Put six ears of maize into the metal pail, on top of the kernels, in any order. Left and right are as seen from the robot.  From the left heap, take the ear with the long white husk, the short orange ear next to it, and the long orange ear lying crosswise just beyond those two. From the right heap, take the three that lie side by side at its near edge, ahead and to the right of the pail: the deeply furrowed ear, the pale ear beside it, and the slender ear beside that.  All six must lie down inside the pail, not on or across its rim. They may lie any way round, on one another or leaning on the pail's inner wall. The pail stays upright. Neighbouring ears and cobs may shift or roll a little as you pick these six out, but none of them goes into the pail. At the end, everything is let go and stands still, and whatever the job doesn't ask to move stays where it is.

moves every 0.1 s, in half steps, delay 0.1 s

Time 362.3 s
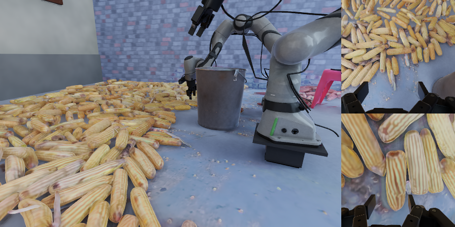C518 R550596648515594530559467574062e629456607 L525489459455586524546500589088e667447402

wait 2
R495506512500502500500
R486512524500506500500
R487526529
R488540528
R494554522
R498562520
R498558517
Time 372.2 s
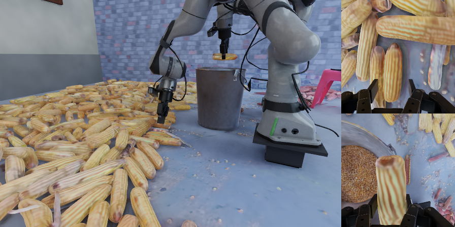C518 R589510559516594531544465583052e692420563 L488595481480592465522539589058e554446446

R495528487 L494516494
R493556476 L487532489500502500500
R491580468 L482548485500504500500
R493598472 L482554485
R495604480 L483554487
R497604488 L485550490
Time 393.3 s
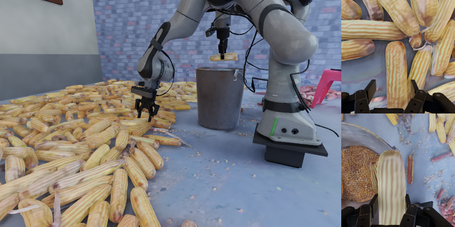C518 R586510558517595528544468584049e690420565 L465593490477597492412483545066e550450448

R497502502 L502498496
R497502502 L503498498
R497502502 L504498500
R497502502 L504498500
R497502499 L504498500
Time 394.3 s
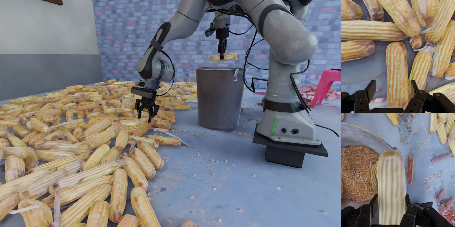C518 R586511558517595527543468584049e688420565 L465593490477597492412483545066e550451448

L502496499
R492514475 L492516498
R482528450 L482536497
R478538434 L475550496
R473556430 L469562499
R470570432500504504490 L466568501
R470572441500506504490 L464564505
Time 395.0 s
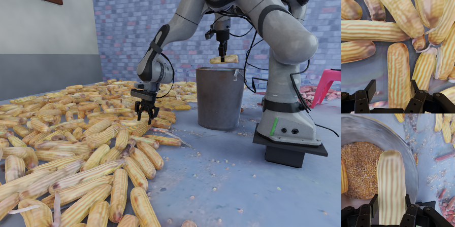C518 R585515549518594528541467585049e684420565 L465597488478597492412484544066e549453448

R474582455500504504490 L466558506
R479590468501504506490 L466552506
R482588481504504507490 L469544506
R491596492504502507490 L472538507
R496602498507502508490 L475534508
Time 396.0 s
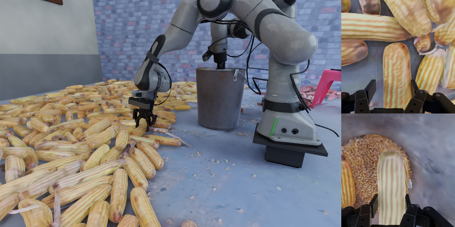C518 R582546541519595525543469585049e665423567 L462606488478597493412483544066e544460449

R505602501506500506490 L481526504
R504598500506500506490 L481526504
R504590500504500507490 L481524507497504502488
R503582501504500507490 L481522507497504502488
R502566503504502507490 L482522506496504500460
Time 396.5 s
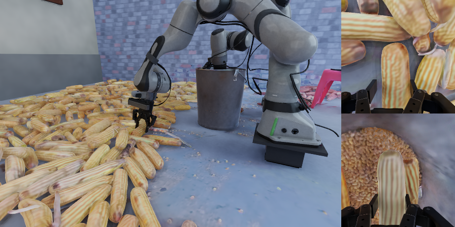C518 R583562540520595525542469585049e655426569 L461607488478597494412483544058e544461449

R500554504504502507490 L489526502495504499460
R500538504504500507514 L494518501495504499460
R500526504505500509509 L497510499495504499460
R500514504505500509509 L500488500495504499460
R501508502505500509500 L503468501495504499490
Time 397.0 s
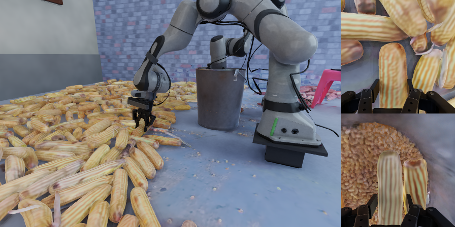C518 R583570540520595525543469585057e650429570 L460607488477597494412482544053e544461449

R500478504505500509500 L503456501495502499490
R499448505505500509500 L504448500
R499418505504500507500 L506444499495502499490
R506424506505498504500 L509456495495502496490
R509396504 L510444494495502496490
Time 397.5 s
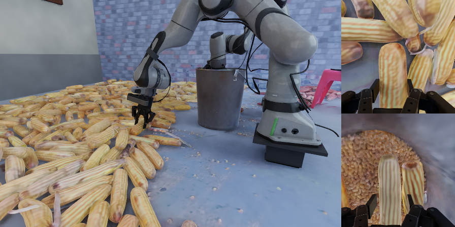C518 R580564541518595525545469584058e654427569 L459601489475597494413481545053e546457449

R512376505 L511430496494500494490
R511354503 L515414498496506493490
R507340505 L521404500495510491490
R506338518 L530400499495516491490
R503344529500496504500 L537402499495518491490
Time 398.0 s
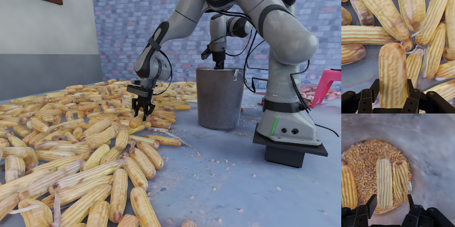C518 R579539541518595526544468584058e666423567 L459589490476597494414481548053e550451447

R496366560 L546408503494520490490
R490386589 L552412507492522491490
R487428605 L559414510492526491490
R486462608497500502500 L562416510492528491490
R487486598 L562418510494528490490
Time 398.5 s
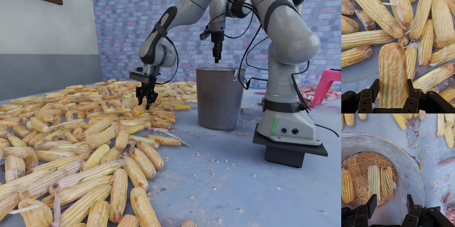C518 R576515553515595527544469584058e678420566 L466574492477597494421485560053e559441444

R490502594 L561420509494528490490
R487508593 L559422510492528491490
R486512591 L556426509492528491490
R482518596501496506500 L557428511492528491490
R479524600502494508500 L555428512493528492490
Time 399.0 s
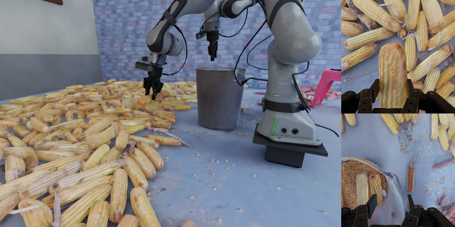C518 R573513570517596524545471585058e678420569 L475562496479598495433489573053e569433442

R479530600504494507500 L553430511493528492490
R482538601504494507500 L553430511493528492490
R481546599504494507500 L551430512493528492490
R482550596503494505500 L548432511493528492490
R483556593503494505500 L548432511493530492490
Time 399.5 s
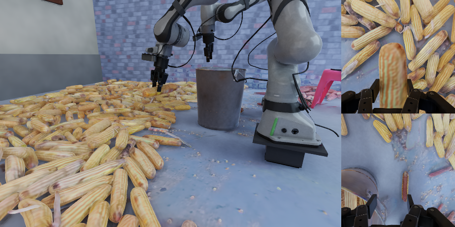C518 R570516587514596523545473585058e677420571 L483552499480598494446494584053e579427441

R484560592505494504500 L549430513493530492490
R484560588505494504500 L549432513494530494490
R486564587505494504500 L549432513494530494490
R485566585503494505500 L550432515494530494490
R487568584503494505500 L549432516494528494490
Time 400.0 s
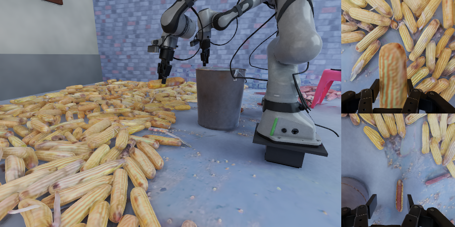C518 R567525603513596523545474585058e672421575 L490542501480598494463498593053e588424441

R487570584503494505500 L550432517494528494490
R487570584503494505500 L551430519494530494490
R486570580503494505500 L552432521494530494490
R486570580505494504500 L555432523494530494490
R486570580505494504500 L556432525494530494490
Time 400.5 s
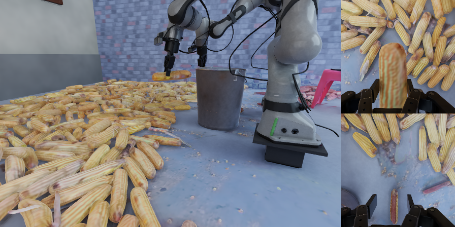C518 R564535618511597522545475586058e666423580 L497532503480598493479503598053e598421440

R485568578504492502500 L559434526494530494490
R482568580502492503500 L562436527495530496490
R478566582502494503500 L566438526495532496490
R477564580503494505500 L567440528495532496490
R477566583505494504500 L573442527495532496490
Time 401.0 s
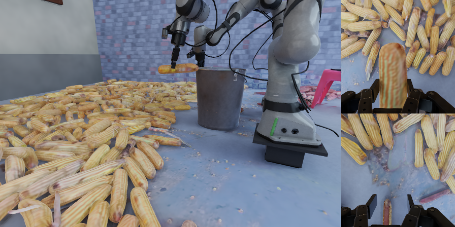C518 R563546632510597521545476586058e659426587 L506523506478597492497508600053e608420439

R477568583505492504500 L577444529495532496490
R477566580504492502500 L579448528495530496490
R476568581502492503500 L583452528495530496490
R474568582502494503500 L586456529497530495490
R475566580504494502500 L586460529497530495490
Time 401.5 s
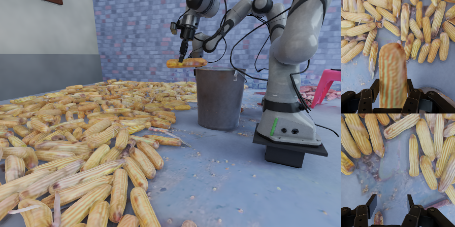C518 R561556647509597521545477586058e651431594 L517516510476597491514513598053e618420437

R476568581504494502500 L589464529497528495490
R473568581505492504500 L591468528497528495490
R475568580505492504500 L591472528498526497490
R476572579505492504500 L592476527498526497490
R478576578505492501500 L595480528498524497490
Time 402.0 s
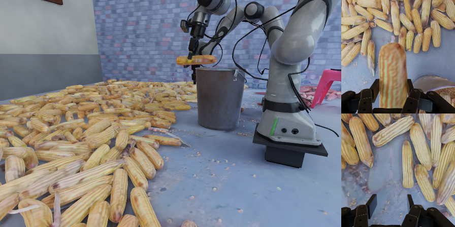C518 R558566661507598520545479587058e644438603 L530513514474596492529516594053e627421433

R476576574505492501500 L592482527498524497490
R477582569505492501500 L594482526498520497490
R478586566505492501500 L594482526500518496490
R481584559505492501500 L590482527499514494490
R482566545505492501500 L570482522500510493490
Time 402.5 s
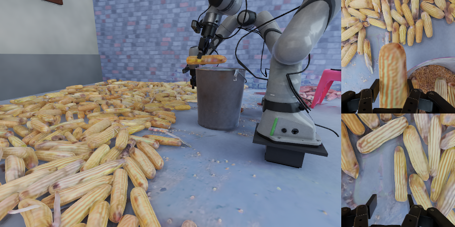C518 R557579673507598520545479587058e638448610 L544512517471596492538519590053e635423429

R485558534506494503500 L562482519500508493490
R486552524506494503500 L555484519503504494490
R489546520505492501500 L553484520503504494490
R491542517507492500500 L553484520503502494490
R491538517507492500500 L551484519501502495490
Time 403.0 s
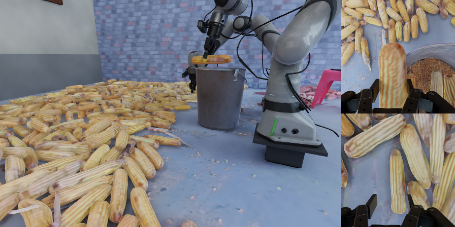C518 R556589679507598519545480587058e634455615 L552512519471595493541519589053e638424427

R492534514507492500500 L546484519501500495490
R494530513505494501500 L543484519503500494490
R494528513506494503500 L542484520502500492490
R494528513506494503500 L541484518502500492490
R494526510505492501500 L541484518502500492490
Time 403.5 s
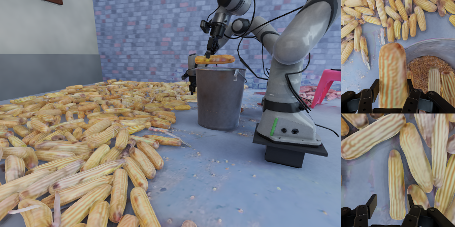C518 R555593680507598519545480587058e633459616 L556512520471595493542519589053e640424426

R495522507507492500500 L536484518503500494490
R494516506507492500500 L533484518503502494490
R493512504507492500500 L530484515503502494490
R495508503507494500500 L527484514503500494490
R495508503505494501500 L527484514503500494490
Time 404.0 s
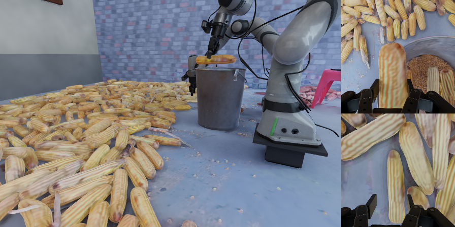C518 R555595681507598519545480587058e632460617 L557512520471595493542519589053e640425426

R497508502505494501500 L527484514503500494490
R498508501505494501500 L522484515501502495490
R499506498504496500500 L516484512
R502504496 L508488509
R504500495 L501494506
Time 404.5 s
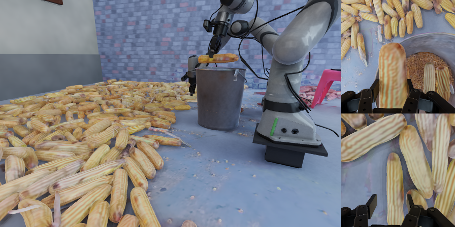C518 R554596682506597522542478588058e631461617 L560511521473596494542518589053e641425425

R502498496 L498500504
R503496498 L497502502
R504496500 L497504502
R503496498 L497504502
R503496498 L497504502
R502496496 L497502502
R502496496 L497500502
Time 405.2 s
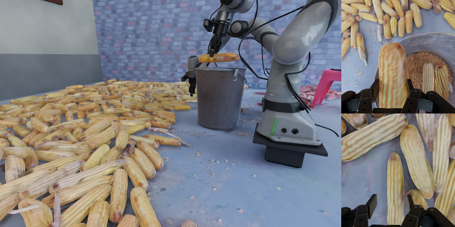C518 R555597682506597522542477588058e631461616 L561510522474596494542517589053e641425425

R503496498 L496498500
R502494499 L496498500
R502496499 L495498499
L496498498
hold
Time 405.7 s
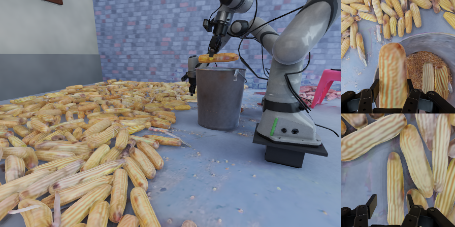C518 R555596682506597522543477588058e631461616 L561510522474596494543517589053e640424426

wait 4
R494520510 L509524516
R490540519500498500500 L520548530
R487552526 L526562540
R484564528 L523582544
R482568529 L519596540501496502490
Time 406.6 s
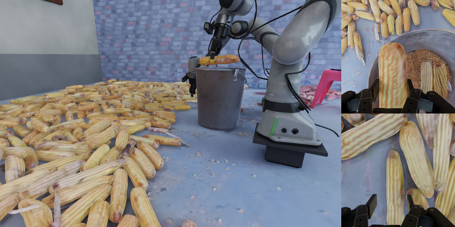C518 R556599682506597522543477588058e631462617 L563514525475597493544518588053e638424428

R482562529 L511596531
R481556527 L504600519500496504490
R481548527 L500602512500496507490
R482540524 L500598507500498507490
R483536522 L502600503501498506490
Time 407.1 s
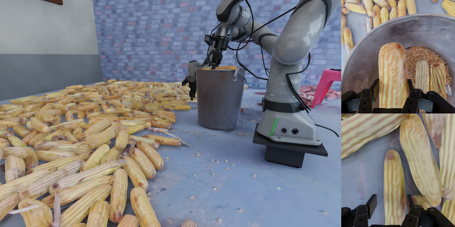C518 R556607684506597522543478588058e628468619 L566530529476597492543518588053e632422434

R486532520 L502604503503498505490
R488530519 L504598502503498505490
R488528519 L505602501503498505490
R487526517 L506604503
R487524517 L509600504
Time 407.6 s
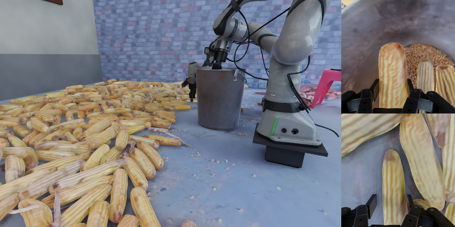C518 R556610685506597522543478587058e628471620 L566547529474596491542520588053e622421441

R487522517 L513604506
R488522516 L517608506
R488520516 L521604509506500499490
R489518518501496502488 L528598512507500496490
R489516518501496502488 L529590513508500493490
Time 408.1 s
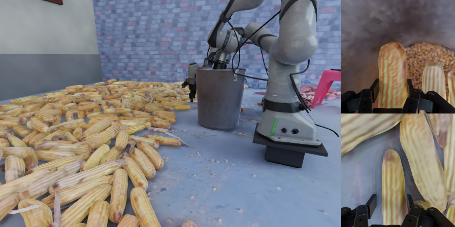C518 R556611685506597522543478587057e627472620 L564563527470595489542523588053e606422448

R489514518501496502460 L528572516508500493490
R488516512500496500460 L524556518508500493490
R490508506500494500460 L525538520507500496514
R490500503500494500460 L529532513505500497509
R491478501500494500460 L529524506505502497509
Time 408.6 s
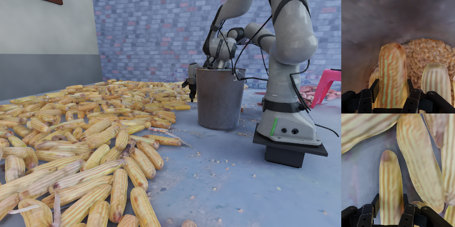C518 R556611686506597522543477587043e628472621 L564572528472596490541521589056e591425451

R490458499500494500460 L528516504
R492444498 L525482506
R494438494 L523450508
R499440491 L522422506
R505454488497496495490 L514426501503504505500
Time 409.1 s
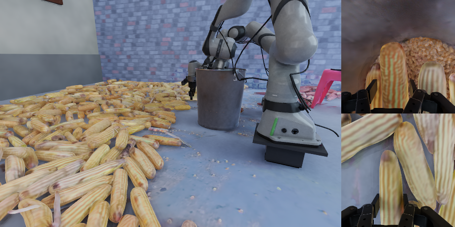C518 R554605688504597524544477587043e629469620 L566570530476597491541519589062e593425451

R506438487497496495490 L506400494503504510500
R506422487495496496490 L505380485501504509500
R506402475495496496490 L503358477499504510500
R509390464494496494490 L499340478498504513500
R514392445494496494490 L497332479498502513500
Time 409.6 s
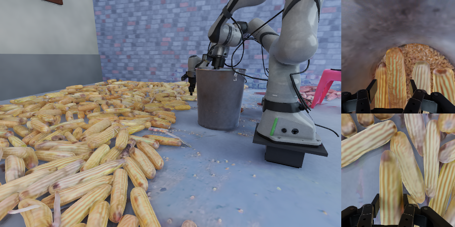C518 R554593688504597525544476587043e632461617 L565551532478597492542516589062e615421444

R517398430494496494490 L496332477498500508500
R518416424494496494490 L488360468
R520432423494498494490 L480390461497496499500
R519444426494500497490 L476416454496496498500
R516460444494502497490 L485450462495496496500
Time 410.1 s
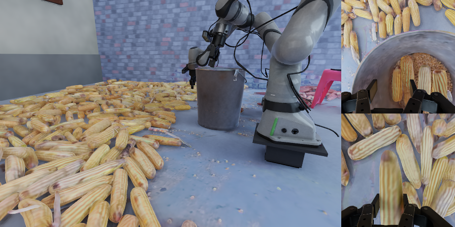C518 R555577679505597525541475587043e637449610 L560522528473596491540520590062e635423434

R517458437494502497490 L481470460497498495500
R516450428495502496490 L476484454497498495500
R517442414496504498490 L465486444497496495500
R514448425 L472492452
R515442422 L467500447
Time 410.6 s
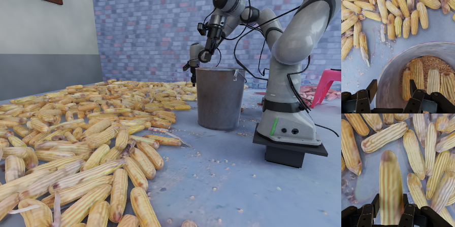C518 R557570668506597525541475588043e641442605 L553514521475596489538520590062e636423432

R518440420495502496490 L461508442496496498500
R520436415495504496490 L455514431495496499500
R516446428495504496490 L465518440495496499500
R515444426 L461526437494496501500
R516444424 L458532436494496501500
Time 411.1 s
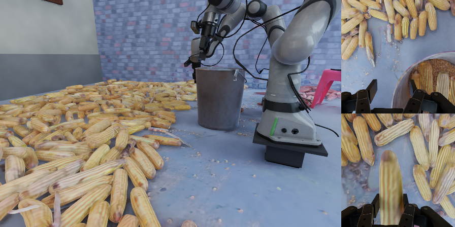C518 R559561656507597525541474587043e647435597 L544513513478597488536519591062e635423431

R515440415496504498490 L449538432494496501500
R513448427 L456534445495498503500
R513444423 L455544450495498503500
R516442421495504496490 L452554454
R517438414495504496490 L447566452495498503500
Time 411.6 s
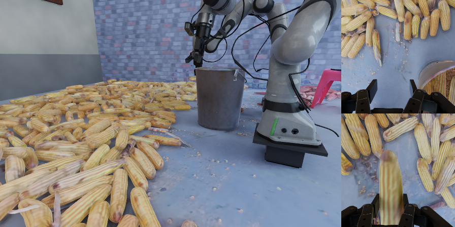C518 R561553644508596526542473587043e653429591 L536516503480597485533521592062e634422432

R513448427495504496490 L455560462
R511446424 L456566463496498500500
R512444421496504498490 L455570466
R512438414496504498490 L453578463497498502500
R511448427495502499490 L462568471
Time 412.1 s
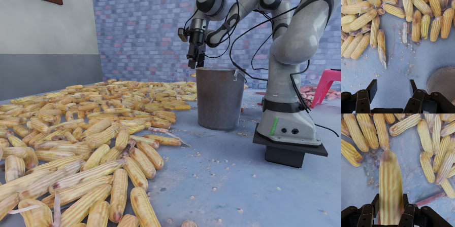C518 R563544633510596526542472586043e659425585 L528524495481597482531523592062e628421435

R511444424495502499490 L465572472497498499500
R515442422494504497490 L463576473
R515438415495504496490 L460584470497498502500
R511448427494502497490 L470574476
R510446422495502499490 L470578476498496501500
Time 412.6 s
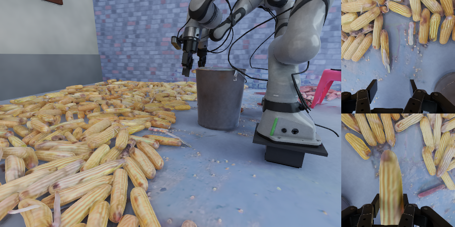C518 R565535620511596527543471586043e666423580 L520534489483597480530524592062e619420437

R513444419494502497490 L468580477498496501500
R513440411494504497490 L464586474498494501500
R509448423494502497490 L473574481
R509446421495502499490 L473580481500496500500
R512446417494502497490 L467584480498496501500
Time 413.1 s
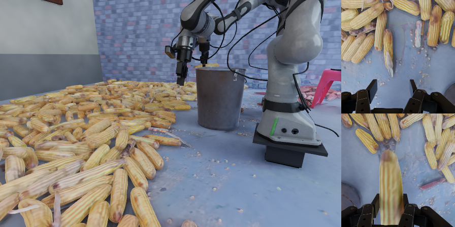C518 R567527608512595527543470585043e672421576 L513545483485596478528526593062e608420439

R513444411494504497490 L462586478498496501500
R517444402494502497490 L457594479500494500500
R518444399494502497490 L457598481
R520446398494502497490 L456598484502494499500
R524452398494502497490 L460602486
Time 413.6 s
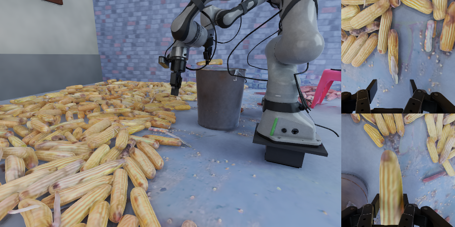C518 R571519595513595528544469585043e677420572 L506557475486596475525528593062e594422439

R526456397494502497490 L461602488502496499500
R528460398494502497490 L464602491
R532466396494502497490 L468604493502498499500
R536472396494500497490 L474606495
R538476402494500497490 L477602497
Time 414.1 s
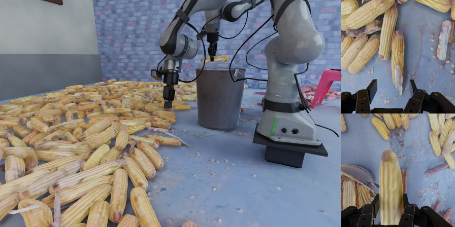C518 R576514579514595528544469584043e683420569 L497572468488596473523529593062e577428438

R531482422494500497490 L488582507503498501500
R528486433491500496490 L494574513
R526488441491502496490 L498564517
R525490444491502496490 L501558518
R522490446494500497490 L506552518
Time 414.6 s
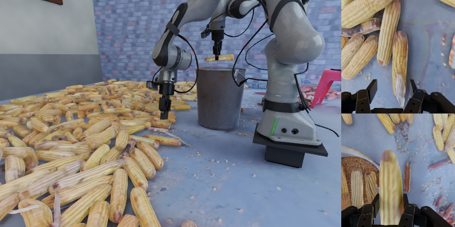C518 R581512568514595528544468584043e687420567 L493584464490595472522529593062e566434437

R521488448494500497490 L507548519
R518488452494500497490 L509542520
R516488456491500496490 L510540522
R515488459491500496490 L510538522
R515488459491500496490 L510538522
